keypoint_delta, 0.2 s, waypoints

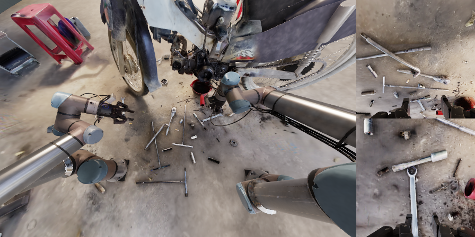R 231 672 368, 0 100 0, -29 0 96, 32. L -324 550 279, 70 71 8, -12 0 99, 50. Camera 782, -5 91 41, 100 6 0

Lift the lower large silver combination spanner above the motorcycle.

R548530502502501505499501494 L500500500500499505501500496
